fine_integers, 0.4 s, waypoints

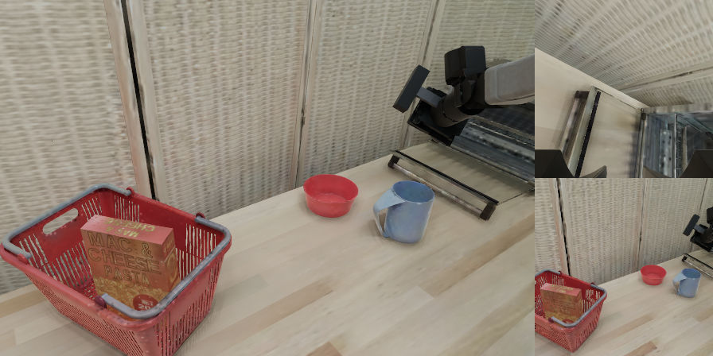R 460 -308 139, 69 -45 -57, 14 -69 71, 38. Camera 4 465 497, 72 -47 -51, -55 -84 1
45996,-30827,13909,22496,5322,8330,3831

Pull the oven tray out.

47120,-40952,11999,21180,4517,6923,3946
